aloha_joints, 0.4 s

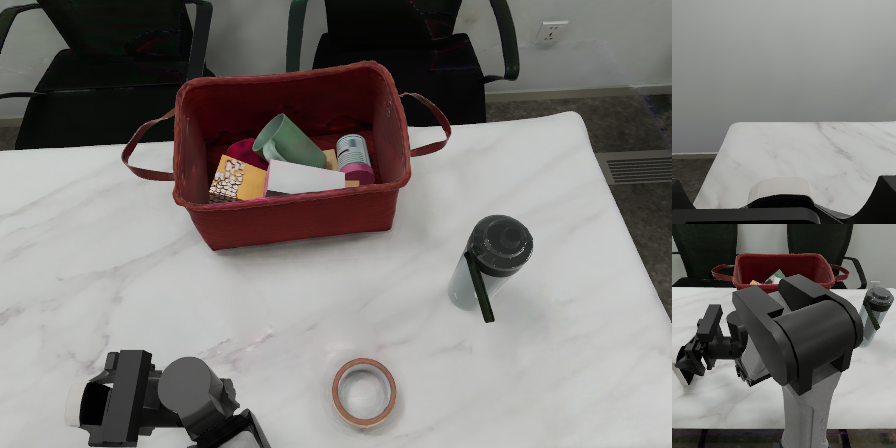R joints 33 99 28 66 -56 -7, 234 314 103, 2 100 -5, 100 -1 5, 50. Camera 148 -12 765, 47 1 -88, 0 -100 -1
[0.568, 1.736, 0.490, 1.150, -0.985, -0.124, 0.67]

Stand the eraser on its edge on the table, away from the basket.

[0.565, 1.760, 0.461, 1.161, -0.988, -0.107, 0.12]
